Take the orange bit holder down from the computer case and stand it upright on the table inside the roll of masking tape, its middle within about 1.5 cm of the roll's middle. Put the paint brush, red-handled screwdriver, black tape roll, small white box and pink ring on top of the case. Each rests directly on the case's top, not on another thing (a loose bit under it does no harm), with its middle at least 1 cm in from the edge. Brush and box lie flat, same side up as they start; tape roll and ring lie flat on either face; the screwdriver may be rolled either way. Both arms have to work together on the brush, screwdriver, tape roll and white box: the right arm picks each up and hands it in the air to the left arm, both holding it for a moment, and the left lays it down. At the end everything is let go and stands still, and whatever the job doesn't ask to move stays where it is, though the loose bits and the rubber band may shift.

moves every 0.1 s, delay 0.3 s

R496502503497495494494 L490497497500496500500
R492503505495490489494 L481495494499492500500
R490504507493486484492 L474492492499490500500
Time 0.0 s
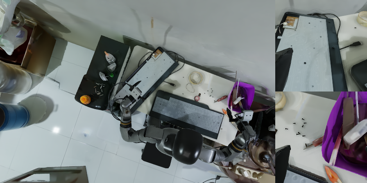C583 R644778260493563577600508502082e625766194 L512776292567528568572496431082e485777218

R490503508493486483495 L474490492500490500500
R489503509493485483492 L473490492500489500500
R490504508493485483494 L473490491500489500500
R490505508493485483491 L473490491500489501500
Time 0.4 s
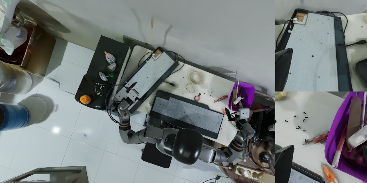C583 R641779261493569572599496513073e627764194 L506775291561529574578495438082e485776215

R491505507493485484494 L473490491500489501500
R491504507493485484492 L473490491500489500500
R492505506493485484494 L472491491500489500500
R493505506493485483491 L472492490500488500500
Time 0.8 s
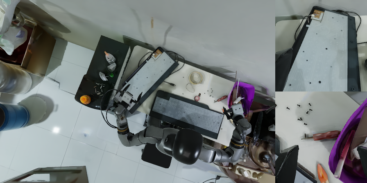C583 R637781264494577564593480532063e629759195 L496772288550530581586496449082e485774211

R494506506492485483494 L471493490499487500500
R494506506492485484492 L471492490499487500500
R495507505492485484494 L471492490499488500500
R496508504492486484491 L471492489499488500500
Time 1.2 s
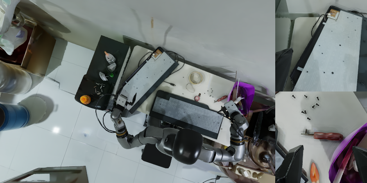C583 R634782266498583556580468551052e631755198 L487770285538531587592496461082e485773208

R497508504493486484494 L471493489499487500500
R497508504493485484493 L471493489499487500500
R497507504492484484495 L470493489499487500500
R498506504492484484500 L470494488499486500500
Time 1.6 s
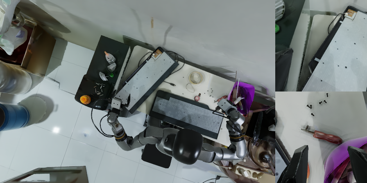C583 R632785268502587549564461566043e632751202 L478768282527532591596496473082e485771206

R501508503492485484500 L470493488499486500500
R501509503493486484500 L471493488499486501500
R500508504493485485500 L470494487498486500500
R500508504493485485500 L471493487498486501500
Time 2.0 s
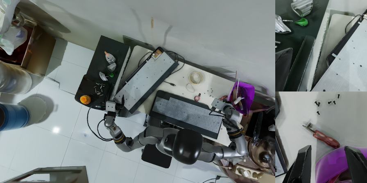C583 R629788270510591541539459582036e632749207 L467765278511533594599496490082e484769204

R501508504492484485500 L470493487498486501500
R502508503492484485500 L470494487499486501500
R502508504492484485500 L470494486499485501500
R502508504492484485500 L470494485498485501500
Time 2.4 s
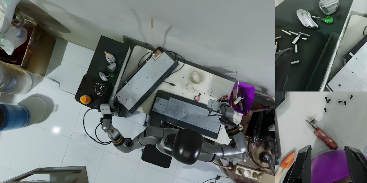C583 R628791270518592534516463591036e632748210 L457763274495534594600496506082e484768204

R502508504493484485500 L470494485498485501500
R503508503493484486500 L469494485498484501500
R503509503492484486500 L470495485498484501500
R503504503495489490500 L480496489498489501500
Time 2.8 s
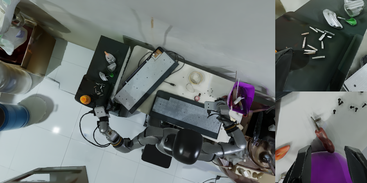C583 R628795271526592530494471596036e631748213 L449762271482535592598497520082e483767204

R503504503496491491500e499494508 L482497489498490500500
R503503503496491491500e499493507 L482496490498491501500
R504504503496491491500 L481496489498490501500
R504503502497494494500 L486498492499493501500
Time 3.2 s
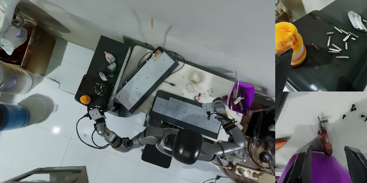C583 R628799270534590526472484595036e631749216 L440760267466536587593497537082e482765204

R502501504499494495500 L489498493499494501500
R501500505499494495500 L489497494499495501500
R501500506499494495500 L489496494499494501500
R501499506499495495500 L490497494499494501500
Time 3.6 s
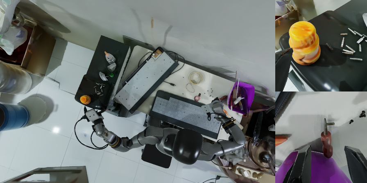C583 R629801270539589524462492592036e630747218 L435760264459537583589498545082e481764205

R502499505499495495500 L490498493499494501500
R502499505499495495500 L490498494499495501500
R502498504500496496500 L492497496499496501500
R501497505501497498500 L495497497
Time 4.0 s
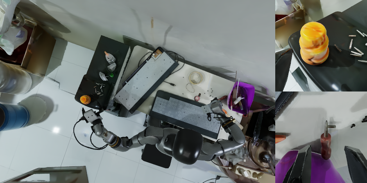C583 R629802270541588524456497590036e630748219 L432759263454537580586498550082e480764206

R501496505e500494503 L497498498
R502496505e500494503 L498499498
R502497503 L498499498
R502498502 L498498498
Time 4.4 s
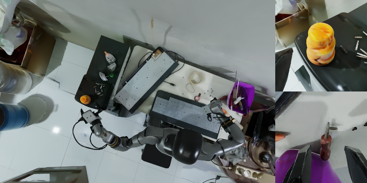C583 R629803270543587524452500588036e630748219 L430759262451537579585499553082e480764206

R501497503 L498498498
R501497502 L499499499
R500498502
R500499501
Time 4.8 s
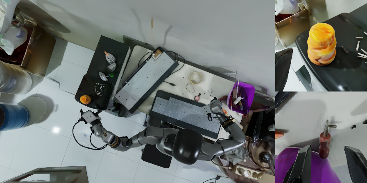C583 R629803271543587525451500587036e630747220 L430759262451537578584499554082e480764206

R500499501
hold
hold
hold
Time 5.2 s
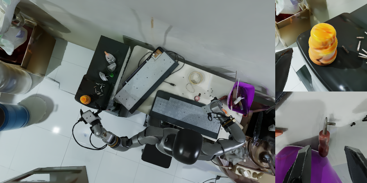C583 R630802271544586525452499587036e630746220 L430758261450538578584499554082e480763206

hold
R505506502498501499500 L494506505500500500488
R510512504497503498500 L487511511500500500488
R513517506496503497500 L484513515500500499490
R514517505496503497500 L486513515500500499495
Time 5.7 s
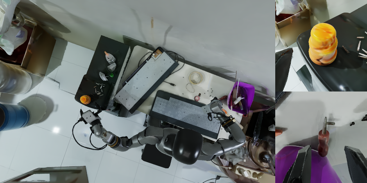C583 R630802271544586525452499587036e629747220 L429758262450538578584499554079e480763206

R511511503497502498500 L491509510
R508507502 L493507509
R505506502 L494505510
R504506503499500499500 L495505511
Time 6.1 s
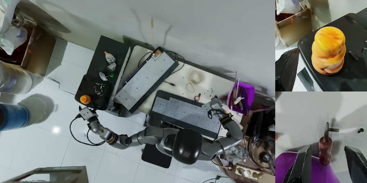C583 R633808273546586520455504589036e628749223 L425762266450538577584499555067e479763209

R503505501 L497504507
R502504500 L497504506
R502503501 L497503507
R502505501 L496503508
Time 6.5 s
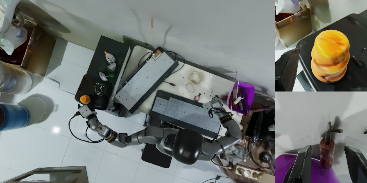C583 R635810274547586518456505589036e627750224 L423764269450539577584499555067e478763212

R502505501 L496503508
R502505500 L497503507
R501503500500500499464 L498502505501501500460
R501502499500500499464 L500501503501501500460
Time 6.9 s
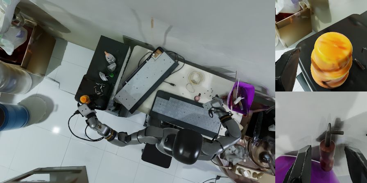C583 R636811274547586518456505590036e627750225 L421765270450539577584499555067e477763213

R500502499500500499479 L501500503501501500460
R500501499500499500485 L501500503501501500460
R501501499499499500485 L501500503501501500460
R500501499499499500485 L501500502501500500460
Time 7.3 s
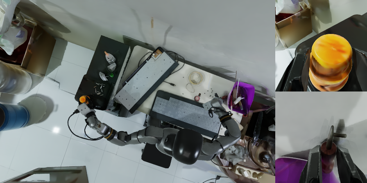C583 R636811274547586518456505590015e626751225 L420766271450539577584499555044e477763214

hold
hold
hold
hold
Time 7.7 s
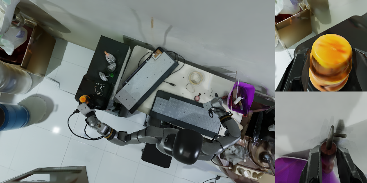C583 R636811274548586518456505590015e626751225 L420766272450538578584499554044e477763214

R500497500 L502488498
R499492500 L504476496
R491489499 L511471498500504500490
R482486500 L519472504501508501490
R477483501503504504490 L529483510502512500490
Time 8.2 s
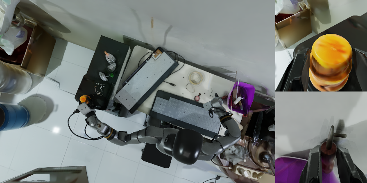C583 R637811274548586518455506589015e627751225 L421764271450539577584499555044e477762214

R477481501505507507490 L537490516503515500490
R479483501505507508490 L535494516502514501490
R487484502506509511490 L535497516502514501490
R494485502507511514490 L536498518501515500490
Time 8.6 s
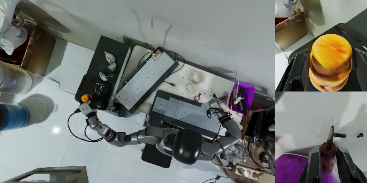C583 R631808273547587517456506590015e627750225 L428756273457538582588500547044e476759213

R498485502508513516490 L539499519502517500490
R496487502508513517490 L540499519502517500490
R496487503508513517490 L541498519502517500490
R497486502508513517490e505490490 L540498518501517500490
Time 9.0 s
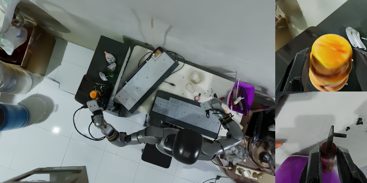C583 R628803272537591517467496594015e628748223 L440755278471536589595500531044e477761213

R498486502508514518490e505490489 L540500517501517500490
R497486502507513518490 L541500517502517501490
R496487503508513518490 L541501516502516500490
R498486503508514517490 L541502514501515500490
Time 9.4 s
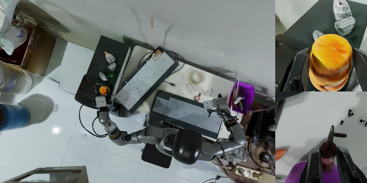C583 R628800272523595520484484597015e630746218 L453755285489534593599500512044e477763214

R499485503508514517490 L541504513501515500490
R499485503508514517490 L542506512500515500490
R500485503508514517490 L541507511500514500490
R499485504508514516490 L541508509500513500490
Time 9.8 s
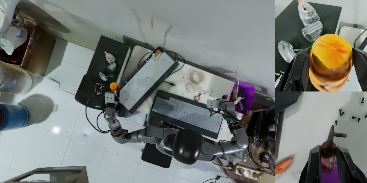C583 R627796271507597524503475597015e632744214 L468755290507533594600501492044e478765217

R500484504508515516490 L541509508500513499490
R500484503507515516490 L541509508500513499490
R501484503507515517490 L541510507500513499490
R501484503508515517490 L541511507500513500490
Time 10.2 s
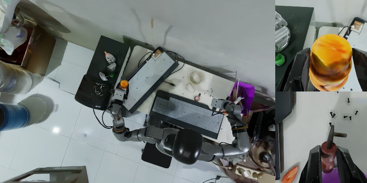C583 R627793271493595531524471593015e633743210 L483758294523533592597502475044e479767220

R501484503508515516490 L541511506500513500490
R500484503508515516490 L541510506500512500490
R500483504507514516490 L541510505500512499490
R501483503507514516490 L541511505499512499490
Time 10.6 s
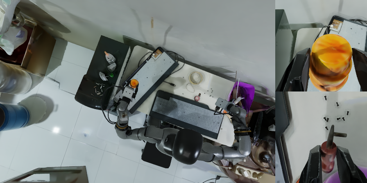C583 R627790271482590540545472585015e633743206 L497762296537534587592502461044e480770223

R501483503508515516490 L541512504499512499490
R502484503507516516490 L541512504499512499490
R501483504508515516490e499502489 L541511504500512499490
R500483504508514516490e499502489 L541512504500511499490
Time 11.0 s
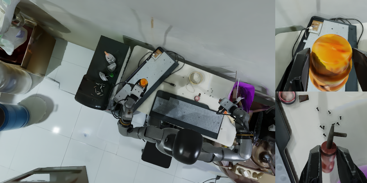C583 R627787271474584548561476575015e633742203 L509765297547534581586502449044e482772227

R501482503508514516490 L540512504500510500490
R499480504508513516490 L541513503500510500490e505502514
R500481503507514516490 L540513503500510500490e505501514
R499481504508514516490 L541513502499511499490
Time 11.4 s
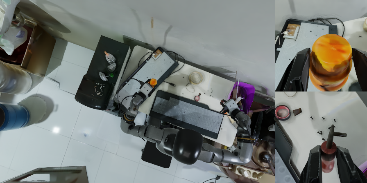C583 R629784270469574560580486558015e633743198 L525770298560535572577501436043e484775232

R500483504507510512490 L541512503500511499490
R499486504505507508490 L540513503500510499490
R500488503504504504490 L530510503500507499490
R500492502502502502490 L530510502500507500490
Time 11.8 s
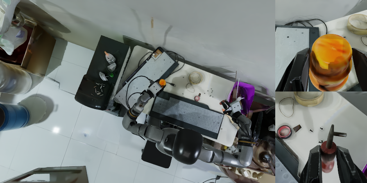C583 R629781270468564570590498543015e632742194 L540775298568536563568501426043e487776237

R500494502 L534511502500508500490
R500495502 L539512502500509499490
R500496501 L530509502500507500490
R500496501 L526508502500506500490
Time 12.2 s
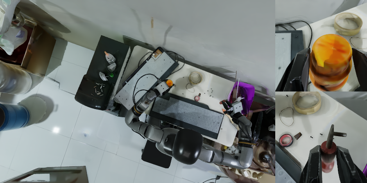C583 R629779271468561573592502539015e632741193 L551780298574537555560500420043e491777242

R500496501 L524505502500506500490
R500498500 L523504502501506499490
L520502502501505499490
L517500502501504499490
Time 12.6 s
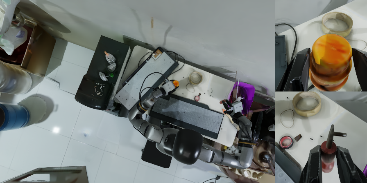C583 R629778271468560574592502539015e632741193 L561785298578539548553499415043e495779247

L514497502502503498490
L512497502502503498490
L512496502502503498490
L513496503502503499490
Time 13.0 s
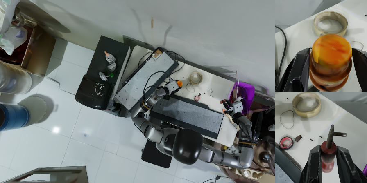C583 R629777271468560574592502538015e632741193 L566787298580540544549498413043e498779249

L513495503502503498490
L510495502502502498490
L507493502502501498490
L506492502503501498490
